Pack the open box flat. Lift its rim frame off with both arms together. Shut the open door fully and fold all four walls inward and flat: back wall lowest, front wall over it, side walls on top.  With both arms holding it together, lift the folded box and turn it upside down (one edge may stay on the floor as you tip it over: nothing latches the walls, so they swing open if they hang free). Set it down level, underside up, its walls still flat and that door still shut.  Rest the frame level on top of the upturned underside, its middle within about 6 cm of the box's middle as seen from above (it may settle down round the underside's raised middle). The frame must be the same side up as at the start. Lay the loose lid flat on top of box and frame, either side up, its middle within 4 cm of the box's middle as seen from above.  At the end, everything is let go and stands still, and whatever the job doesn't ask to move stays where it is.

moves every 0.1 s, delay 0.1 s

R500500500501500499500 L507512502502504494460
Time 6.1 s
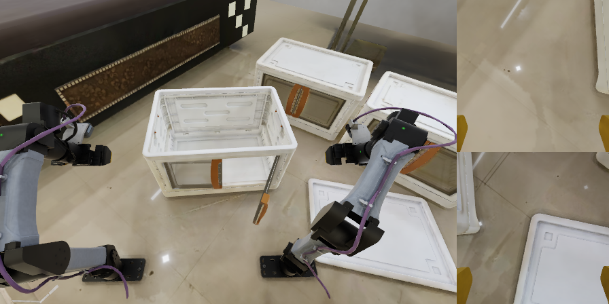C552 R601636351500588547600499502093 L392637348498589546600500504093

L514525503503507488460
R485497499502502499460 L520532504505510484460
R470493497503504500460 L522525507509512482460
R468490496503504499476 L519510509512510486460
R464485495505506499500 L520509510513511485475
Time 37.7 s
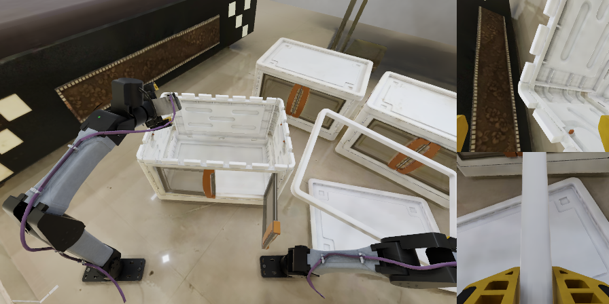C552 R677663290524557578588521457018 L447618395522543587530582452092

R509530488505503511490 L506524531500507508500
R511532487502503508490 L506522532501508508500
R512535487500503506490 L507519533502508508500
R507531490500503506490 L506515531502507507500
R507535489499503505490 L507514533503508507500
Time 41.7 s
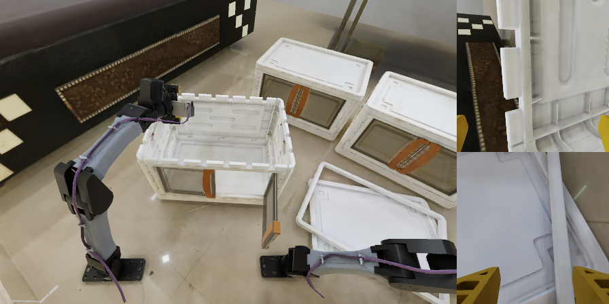C552 R682681280540571558584498445050 L454633416529547583496588452092

R456485530503499505500 L502504501
R462486525502499503500 L501503501
R467489521502499503500 L501503501
R471492518502500503500 L501503501
R474496515502500503500 L501503501
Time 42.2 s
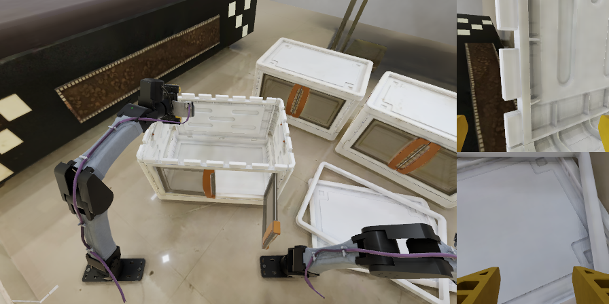C552 R671674288539571559584499446050 L454633416529547583496588452092

R476498514501500504500 L501503501
R481500511501499503500 L501503501
R485500511501500503500 L501503501
R487501512501501504500 L501502501
R487501512501501504500
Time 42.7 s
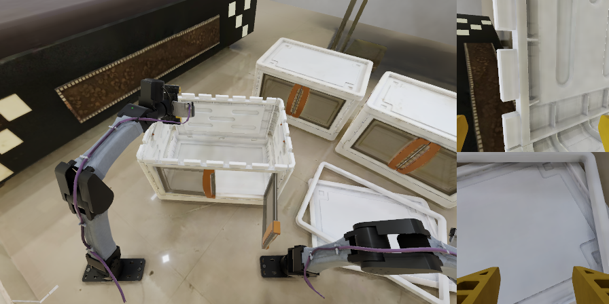C552 R668673290539570559584499445050 L454634416529547583496587451092

R488503508501500504500
R487505502501499503500
R488507499500498503500
R487507500500498503500
R487507502500498503500
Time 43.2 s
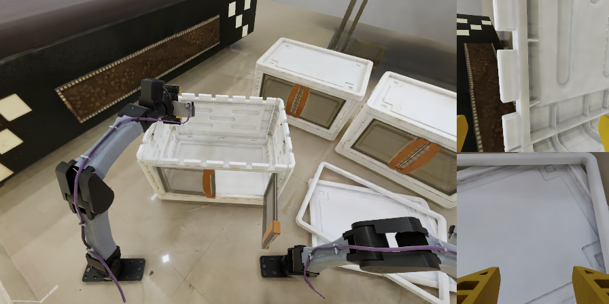C552 R667672291539570559584499445050 L454634416530547583497587452092

R487507502501498504500
R487507502501498504500
R487507502501498504500
R487507502501498504500
R487507502501498504500
R488507502501498504500
R489505502501499503500
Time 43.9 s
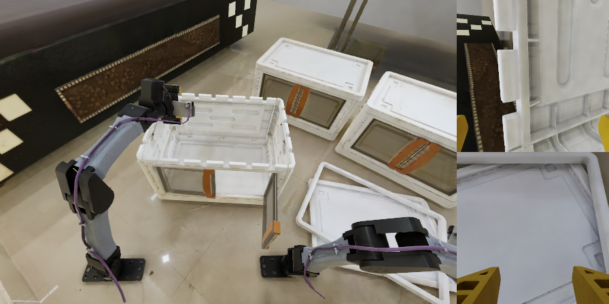C552 R667673291538571559584499446050 L454634416530547583497587452093

R492502502
R493501502
R495499502
R495498502
R495498502
R495498502
R495498502
R495497502
R495498502
R496497502
R496498502
